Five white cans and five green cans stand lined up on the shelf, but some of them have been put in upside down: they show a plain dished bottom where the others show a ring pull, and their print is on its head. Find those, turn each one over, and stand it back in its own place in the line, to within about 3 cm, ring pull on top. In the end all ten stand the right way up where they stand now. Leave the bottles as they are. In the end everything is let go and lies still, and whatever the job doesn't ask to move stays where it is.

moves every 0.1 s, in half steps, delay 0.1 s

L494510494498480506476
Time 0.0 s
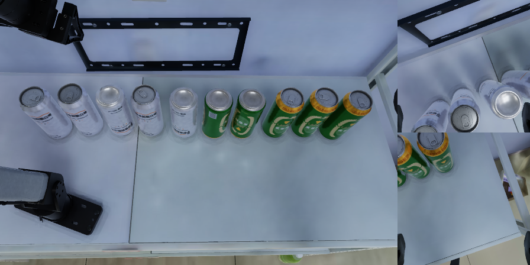C565 R605604298512589544596501472098 L437607355513590542595500470098

L488522491497460512476
L503538478501446516486
L514540469509436520500
L526542457519436519500
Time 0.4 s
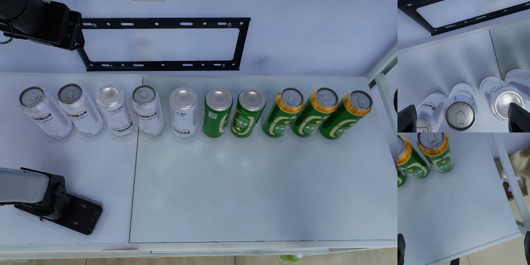C565 R605604298512589544596501472098 L439613353502592538598505482075

L526542455527436519500
L520544453537440514500
L518542455545446512500
L514538455554454505500
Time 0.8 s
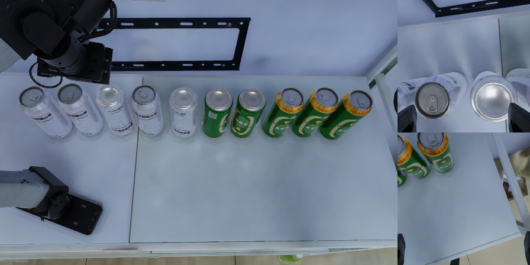C565 R605604298512589544596501472098 L448623342484589543599517501075

L514534459562460499500
L510532461568468489500
L510530463571476482500
L508528466573488474500
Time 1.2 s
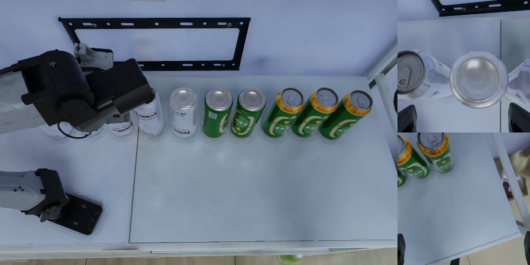C565 R605604298512589544596501472098 L453634331478576561597518513075

L510526465572498468500
L507522472562506467500
L505516478552512467500
L499504488539510474500
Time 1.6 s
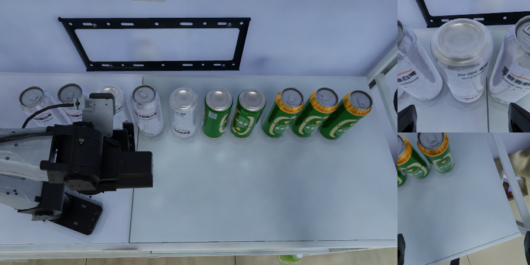C565 R605604298512589544596501472098 L456643323489559580599505510075

L496496494529510485500
L494488502520506493500
L492486504514504499500
L488486507508502508500
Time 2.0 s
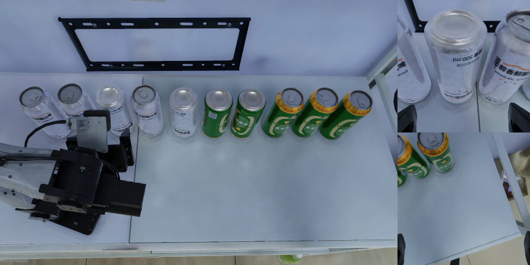C565 R605604298512589544596501472098 L457646320498551586600496505075

L484490505505502514500
L484490505505502516500
L484490505505502514500
L484490505505502514500
L484490505505502514500
L484490503505502514500
L486492503505502514500
L484490505505502514500
L486492505505502514500
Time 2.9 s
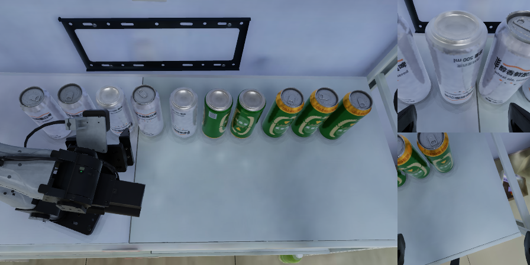C565 R605604298512589544596501472098 L456645320498551586600496505075

L486490505505502514500
L486490503505502512500
L486490505505502512500
L486490505505502512500
L486490505505502512500
L501498512507508512500
L515506521507514512500
L518514541508514510500
L517514557508514508500
L515514563508514506500
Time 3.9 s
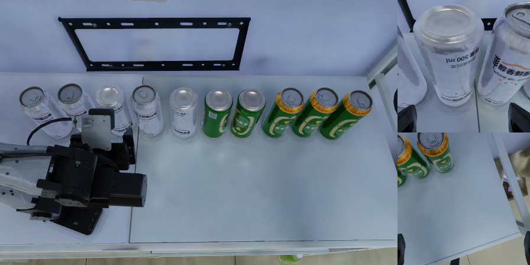C565 R605604298512589544596501472098 L457649324499551586600497502075

L517514563504516506500
L517512557504516506500
L515506553504514506500
L512500547504512504500
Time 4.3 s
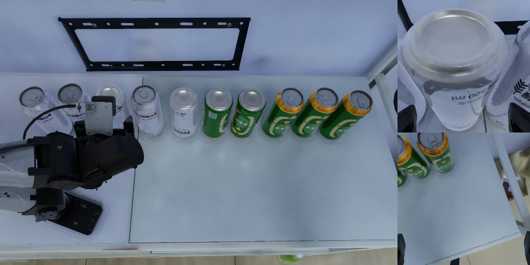C565 R605604298512589544596501472098 L456653333499551586600499502075

L508498546504508504500
L504498536502506504500
L501502528502504504500
L501502518500502504500
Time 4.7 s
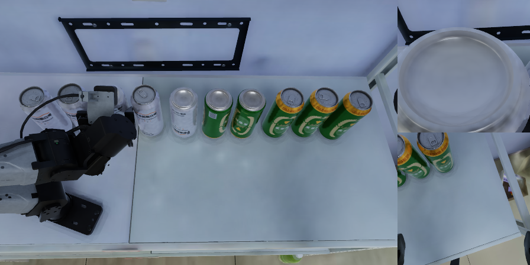C565 R605604298512589544596501472098 L455654340499550587600499501075

L499504512
L500502506
hold
L498494502502498502500
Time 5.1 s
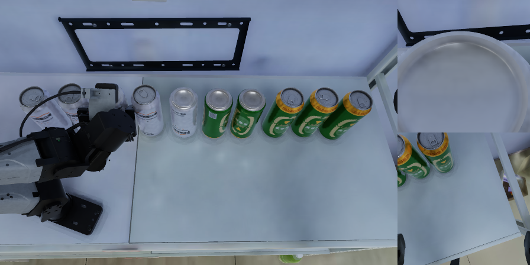C565 R605604298512589544596501472098 L455655342498551586600501501075

L494488502504496502500
L494488502
L494488502
L496486504
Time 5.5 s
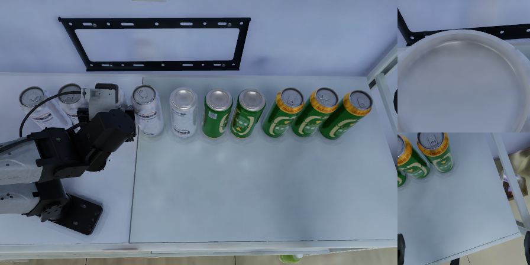C565 R605604298512589544596501472098 L454655342498551586600502501075

L494486504
L494486504504496500500
L494486504
L496486502
L496486502
L496486502
L496486504
L496486504
L496486504
L496486502
L498486502504496500460
L498486502504496500460
L496486504504496500460
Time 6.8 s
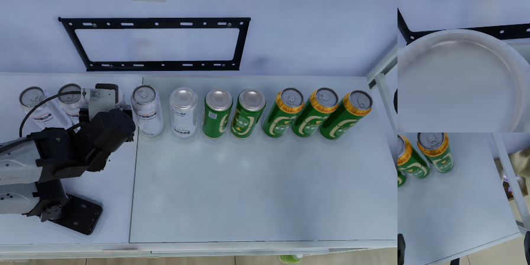C565 R605604298512589544596501472098 L454655342498551586600502501066

L494486504504496500460
L494486504504496500460
L496486504504496500490
L496486504
L486462501510486497490
L476438499518476495490
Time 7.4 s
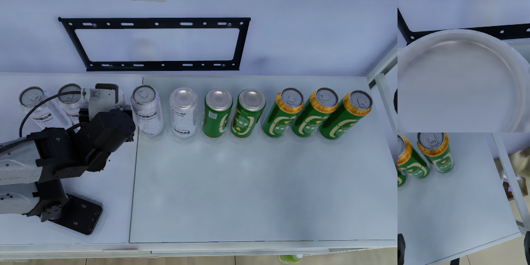C565 R605604298512589544596501472098 L454655341498551586600502501066

L465424476520472495490
L462408456524474495490
L479410443523480489490
L489418440521486485490
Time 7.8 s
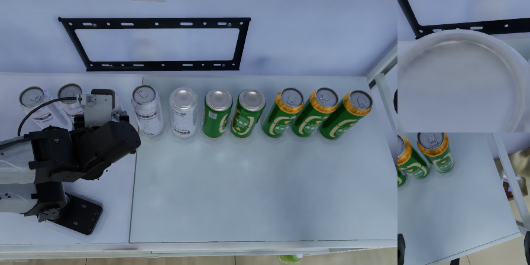C565 R605604298512589544596501472098 L453652334495553585600504504066

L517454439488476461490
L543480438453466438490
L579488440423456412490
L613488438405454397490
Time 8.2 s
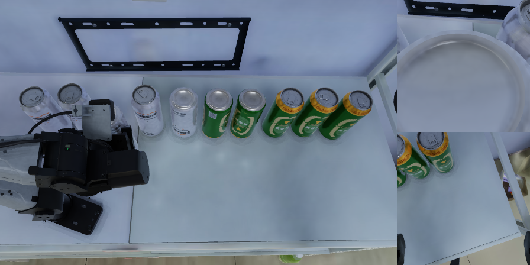C565 R605604298512589544596501472098 L459650323500566575599488511066

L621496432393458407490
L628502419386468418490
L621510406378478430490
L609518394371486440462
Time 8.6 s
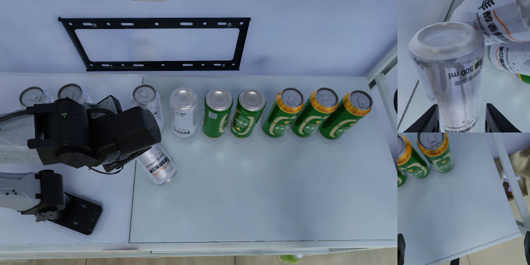C565 R605604298512589544596501472098 L474652314521591535580464547033

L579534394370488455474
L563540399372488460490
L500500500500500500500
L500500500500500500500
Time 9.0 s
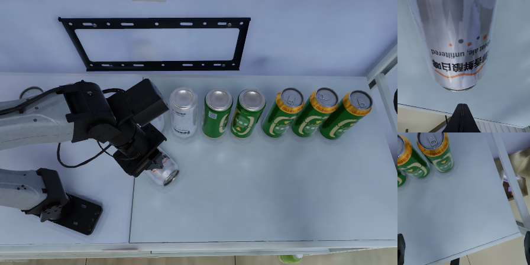C565 R605604298512589544596501472098 L484660304537592486568483572000

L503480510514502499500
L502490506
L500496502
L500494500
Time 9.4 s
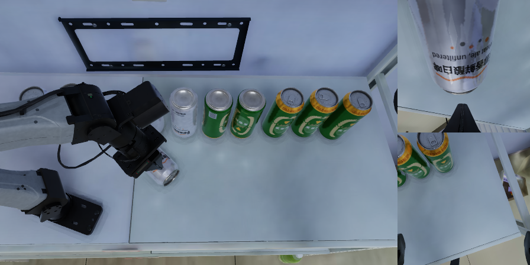C565 R605604298512589544596501472098 L484659304537592489568480570000

L500494500
L489496487502524508540
L477500475507548516540
L468500464515586523540
L464502460523614527540
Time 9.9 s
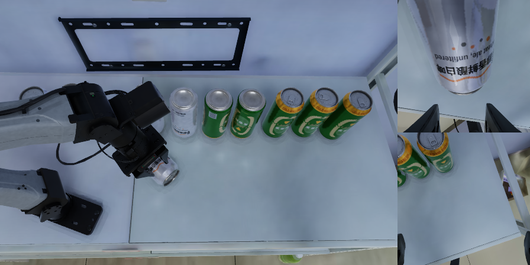C565 R605604298512589544596501472098 L483659303533593487576481562042

L469500472531634526540
L469500486535640526531
L470496504535642526514
L473494515535644526506
